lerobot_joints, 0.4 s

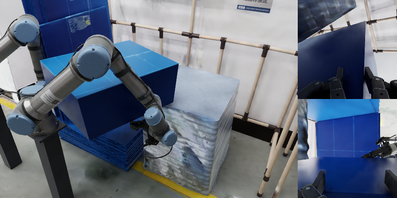R joints -142 -140 -93 -100 148 21, 372 -627 630, 37 90 -24, -93 38 -3, 87. L joints -126 -146 -124 -76 -90 19, 445 -171 639, 79 -55 25, 46 82 34, 36. Camera -507 -1305 1463, 70 48 -54, 57 -82 1
{"right_j1.pos": -142.0, "right_j2.pos": -140.2, "right_j3.pos": -92.7, "right_j4.pos": -100.1, "right_j5.pos": 148.1, "right_j6.pos": 20.8, "right_grip.pos": 100, "left_j1.pos": -125.5, "left_j2.pos": -145.8, "left_j3.pos": -123.6, "left_j4.pos": -76.4, "left_j5.pos": -90.4, "left_j6.pos": 19.4, "left_grip.pos": 41}

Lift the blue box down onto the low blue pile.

{"right_j1.pos": -138.9, "right_j2.pos": -139.0, "right_j3.pos": -93.9, "right_j4.pos": -99.5, "right_j5.pos": 148.5, "right_j6.pos": 21.1, "right_grip.pos": 100, "left_j1.pos": -125.0, "left_j2.pos": -144.9, "left_j3.pos": -127.1, "left_j4.pos": -72.9, "left_j5.pos": -92.4, "left_j6.pos": 19.8, "left_grip.pos": 41}
